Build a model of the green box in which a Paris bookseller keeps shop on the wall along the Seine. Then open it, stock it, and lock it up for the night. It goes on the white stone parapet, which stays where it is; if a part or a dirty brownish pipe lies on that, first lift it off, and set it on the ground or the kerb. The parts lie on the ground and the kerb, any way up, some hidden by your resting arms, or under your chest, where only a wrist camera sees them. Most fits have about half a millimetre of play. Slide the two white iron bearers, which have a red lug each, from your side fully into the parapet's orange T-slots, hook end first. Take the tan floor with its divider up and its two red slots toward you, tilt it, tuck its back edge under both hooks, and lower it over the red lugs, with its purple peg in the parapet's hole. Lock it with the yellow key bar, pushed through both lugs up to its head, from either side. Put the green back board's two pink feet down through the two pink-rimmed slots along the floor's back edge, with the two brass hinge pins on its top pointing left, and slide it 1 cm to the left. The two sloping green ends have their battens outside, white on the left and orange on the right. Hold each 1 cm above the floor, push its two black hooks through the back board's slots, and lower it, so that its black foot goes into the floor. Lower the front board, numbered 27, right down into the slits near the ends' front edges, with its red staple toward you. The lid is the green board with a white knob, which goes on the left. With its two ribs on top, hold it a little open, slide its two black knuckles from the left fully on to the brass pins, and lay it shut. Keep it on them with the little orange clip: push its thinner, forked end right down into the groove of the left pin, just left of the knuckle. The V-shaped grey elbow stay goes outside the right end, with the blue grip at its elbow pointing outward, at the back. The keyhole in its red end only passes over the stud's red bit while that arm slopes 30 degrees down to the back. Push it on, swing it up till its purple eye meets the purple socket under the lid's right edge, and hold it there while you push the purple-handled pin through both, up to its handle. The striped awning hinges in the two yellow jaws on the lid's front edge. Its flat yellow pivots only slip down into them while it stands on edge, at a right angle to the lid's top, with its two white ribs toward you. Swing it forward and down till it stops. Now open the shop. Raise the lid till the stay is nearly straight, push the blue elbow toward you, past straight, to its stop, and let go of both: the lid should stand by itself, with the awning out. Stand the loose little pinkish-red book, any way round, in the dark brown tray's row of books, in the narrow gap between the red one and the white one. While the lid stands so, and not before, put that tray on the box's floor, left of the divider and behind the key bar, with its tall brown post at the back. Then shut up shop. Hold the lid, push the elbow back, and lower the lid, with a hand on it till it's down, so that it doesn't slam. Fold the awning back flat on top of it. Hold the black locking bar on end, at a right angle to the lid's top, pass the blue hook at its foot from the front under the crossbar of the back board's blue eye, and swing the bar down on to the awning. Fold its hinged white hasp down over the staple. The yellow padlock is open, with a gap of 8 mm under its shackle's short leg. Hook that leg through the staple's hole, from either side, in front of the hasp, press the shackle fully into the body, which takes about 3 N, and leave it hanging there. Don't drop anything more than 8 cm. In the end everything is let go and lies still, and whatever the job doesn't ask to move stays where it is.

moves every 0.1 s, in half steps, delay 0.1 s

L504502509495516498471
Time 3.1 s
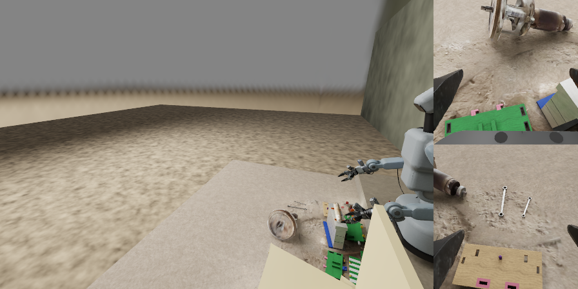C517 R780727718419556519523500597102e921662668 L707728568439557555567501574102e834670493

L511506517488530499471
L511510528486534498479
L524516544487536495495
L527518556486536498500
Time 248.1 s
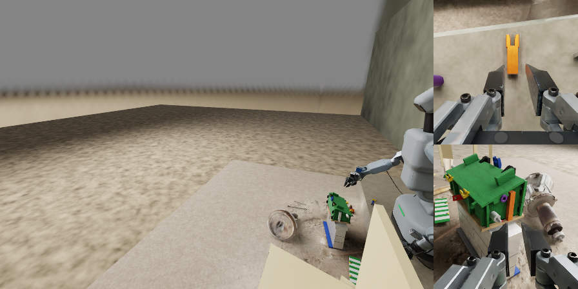C517 R777730685420522443440487579015e902663689 L776781533458586527556501583021e801638467

L490512498
L490514503
L492512502
L493506499
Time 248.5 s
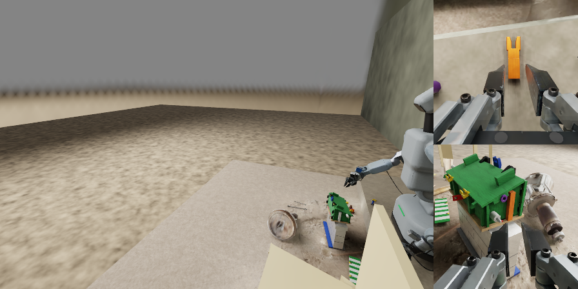C517 R777730685420522443440487579015e902663689 L775783533458586527556501583021e801639467

L496502497
hold
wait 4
L499504498
L500506500
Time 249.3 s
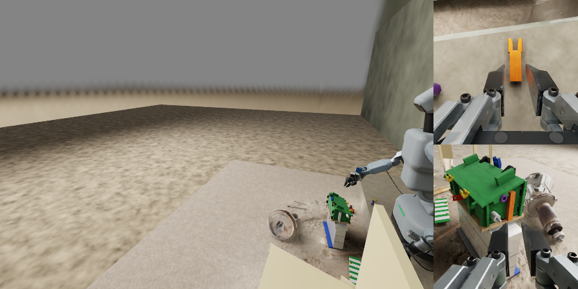C517 R777730685420522443440487579015e902663689 L775784533457586527556502583021e801640468

L500508500
L500508500
L500508500
L500500500
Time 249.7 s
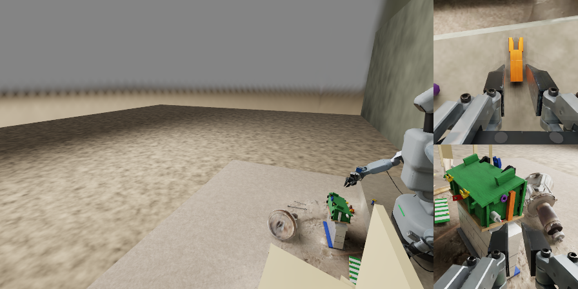C517 R777730685420522443440487579015e902663689 L774785533457586527556502583021e802640468

L500500500
hold
hold
hold
L498498501501500502479
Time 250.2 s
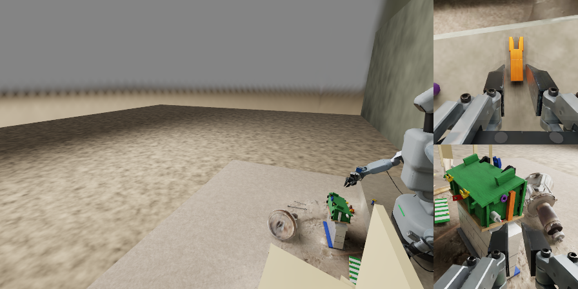C517 R777730685420522443440487579015e902663689 L774785533457586527556502583021e802640468

L498498501501500502479
L500500500500500500488
L502500499500500500490
L502500499500500500490
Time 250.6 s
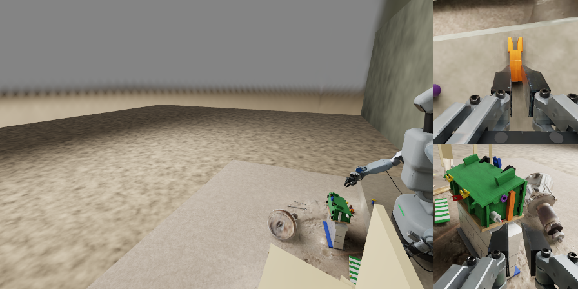C517 R777730685420522443440487579015e902663689 L774784533457586527556502583011e801640467

L500500500500500500490
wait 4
L503470501
L502440499
L496436515503510510490
L492446529501518520490
L492456529501522524490
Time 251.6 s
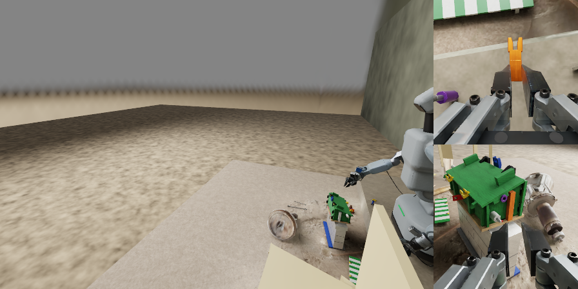C517 R777730685420522443440487579015e902663689 L772774534453584529560506580011e798634466

L490460529502524526490
L488464526498522528490
L488464526499522530490
L489464528499522530490
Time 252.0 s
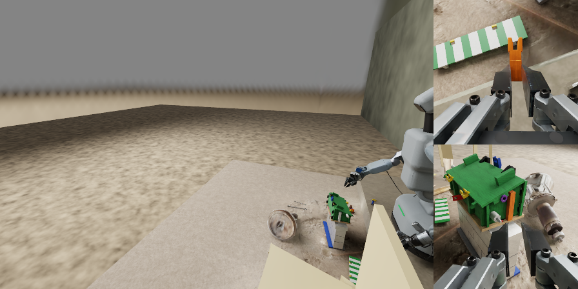C517 R777730685420522443440487579015e902663689 L769765540442572538570520569011e798633465

L488466521496520529490
L488466526496520529490
L486466527497522530490
L485468525497520530490
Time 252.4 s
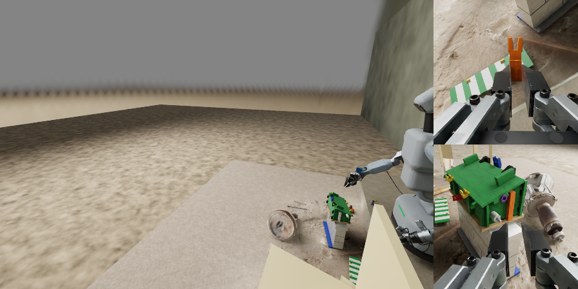C517 R777730685420522443440487579015e902663689 L765757546434559547573538556011e800635466

L483468524497520530490
L483468528497520530490
L480468528496520533490
L483468528496518533490
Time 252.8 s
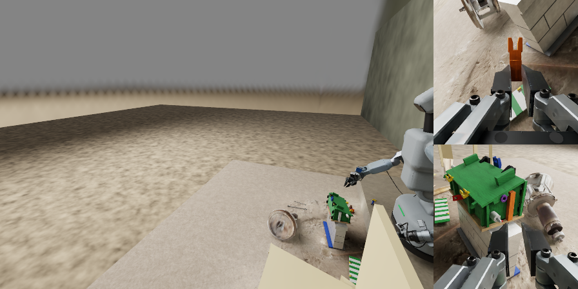C517 R777730685420522443440487579015e902663689 L762749552430543556570556544011e801637466

L482470527495518531490
L480470528495518531490
L478470528494518534490
L481470529494518534490
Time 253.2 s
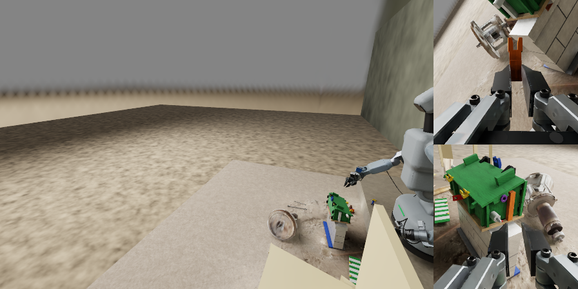C517 R777730685420522443440487579015e902663689 L758742559429528565560573533011e801640468

L478472528496518533490
L478472528496518533490
L478472528494516534490
L479472530494516534490
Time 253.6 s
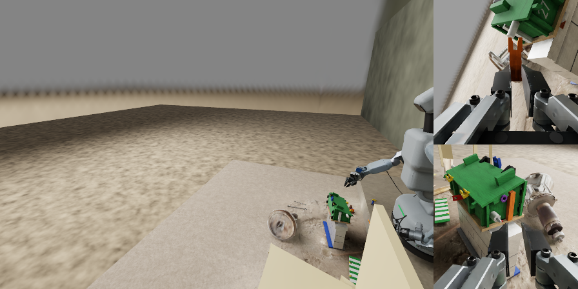C517 R777730685420522443440487579015e902663689 L754736565434513574543587524011e800643470

L477472531496518533490e479514512
L476472529496518533490
L479474530494516534490
L478476528494516534490
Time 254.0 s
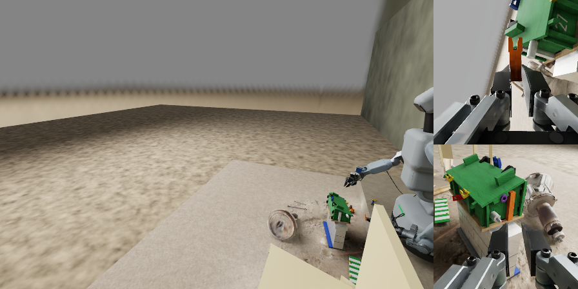C517 R777730685420522443440487579015e902663689 L750729572442500582523596517011e797646472

L477476531494516534490
L475476530493516537490
L477474531495516536490
L476476529494516534490
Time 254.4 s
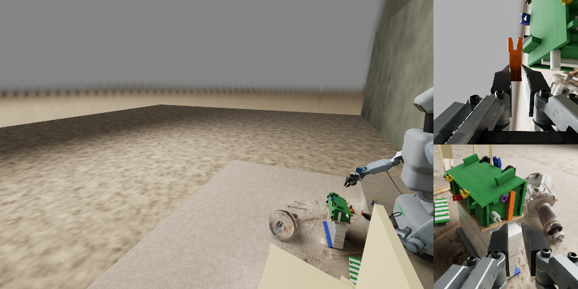C517 R777730685420522443440487579015e902663689 L746724578454490588500599511011e793649475

L476478529494516534490
L475478530492516535490
L475478530492516535490
L475480530492516535490
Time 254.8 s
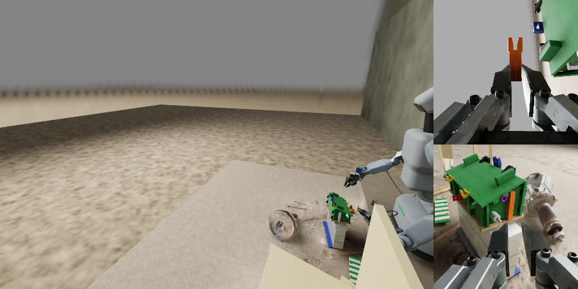C517 R777730685420522443440487579015e902663689 L742719585469484594476597508011e788650477

L476482527492516535490
L476482529492516535490
L478482528492516535490
L478484528492516533490
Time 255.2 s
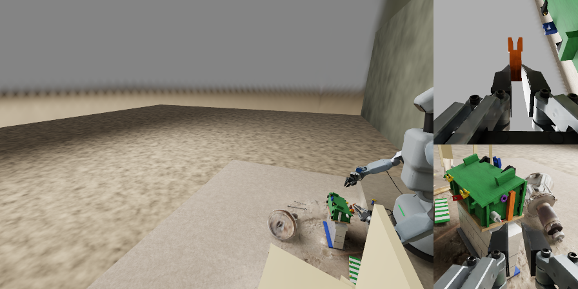C517 R777730685420522443440487579015e902663689 L738715591485484597453588508011e783651480

L478486528492516533490
L477488527490516534490
L477490527490516534490
L477490527490516534490
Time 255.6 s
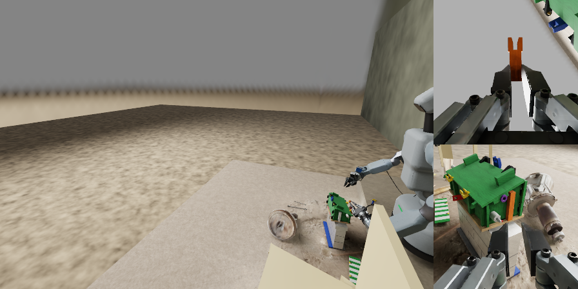C517 R777730685420522443440487579015e902663689 L734712597503489599432573510011e776650484

L477492527490514534490
L479492526487514533490
L480494523487514533490
L481492525487516533490
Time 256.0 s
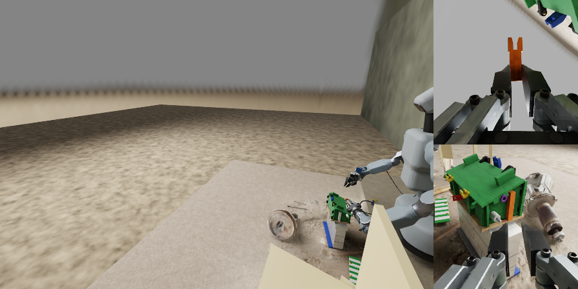C517 R777730685420522443440487579015e902663689 L730712602514499599419557512011e771648486

L482494527487516533490
L481494525487516533490
L483496524487516533490
L485498525484514532490
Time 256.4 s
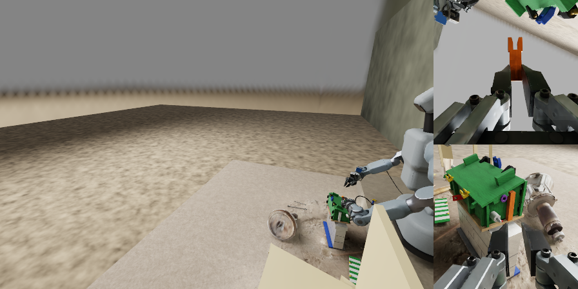C517 R777730685420522443440487579015e902663689 L726711607524513596409538517011e766646488

L485500523484514532490
L488500521484516530490
L486502522484514530490
L488504521484514530490
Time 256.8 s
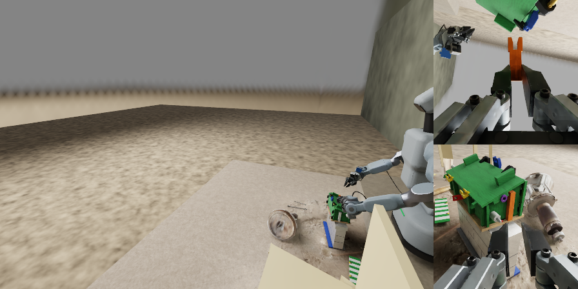C517 R777730685420522443440487579015e902663689 L723712611529531591405518524011e761643490

L489510519481512529490
L488514517484510526490
L494514514487510520490
L498512510492506511490
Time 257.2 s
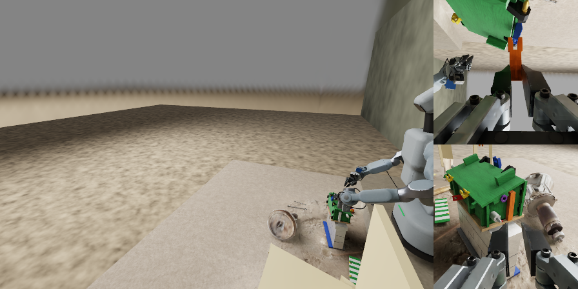C517 R777730685420522443440487579015e902663689 L720715614528548583405502530011e758640492

L499510507
L497516504
L496520502
L496518500
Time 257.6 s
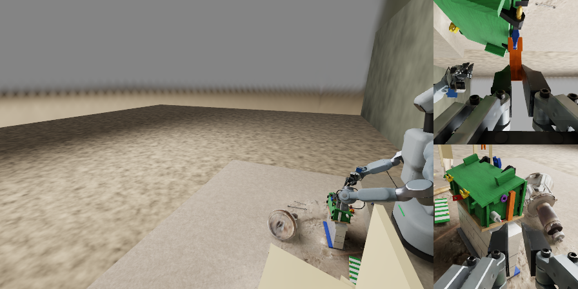C517 R777730685420522443440487579015e902663689 L719717615528550582405500532011e757641494

L495518498
L497518499
L499512498
L501506497
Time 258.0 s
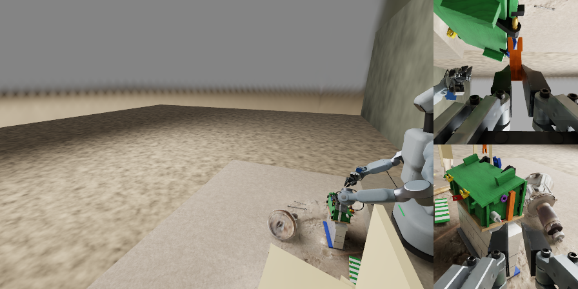C517 R777730685420522443440487579015e902663689 L718719615528550582405500532011e756642495

L501504497
L501504497
L502504499
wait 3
L500506500
L500508500
